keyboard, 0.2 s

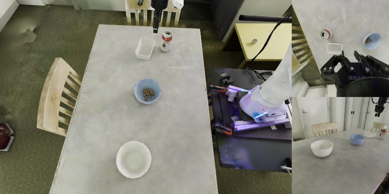R 51 586 696, -5 100 -7, -17 -8 -98, 46. Camera 852, 0 89 46, 100 0 0

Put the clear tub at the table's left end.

> a5 f12 w27 e1 x1
